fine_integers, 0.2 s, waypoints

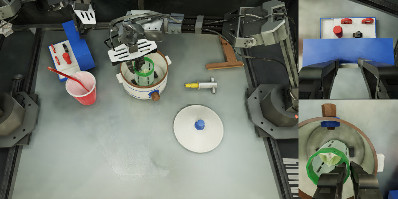R 141 25 87, 0 0 -100, -34 94 0, 5. L 287 222 117, -18 42 -89, 92 38 0, 32. Camera -317 -14 778, 44 -1 -90, -3 -100 0
14079,2493,8726,5493,-30931,-28,466,28716,22213,11679,-15144,-22629,-3601,3216

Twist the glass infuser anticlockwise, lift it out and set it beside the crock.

14098,2501,8745,5501,-30929,-30,0,28786,22006,12238,-15222,-22756,-3654,3082
